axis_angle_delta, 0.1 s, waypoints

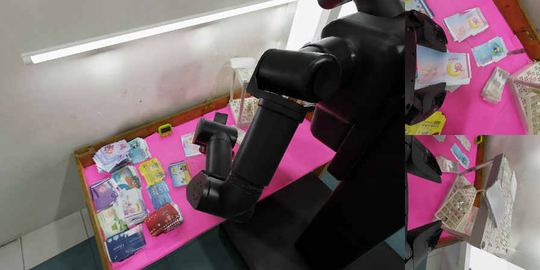R 263 -217 206, 80 14 -58, 16 -99 -2, 82. L 292 189 62, 31 -35 -89, -73 -68 1, 71. Camera -261 588 919, 59 -34 -73, -50 -86 0

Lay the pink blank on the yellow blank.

left position: -5.1 -2.1 -0.1; rotation: 0.08 0.08 -0.99 6.6; gripper: 6.6
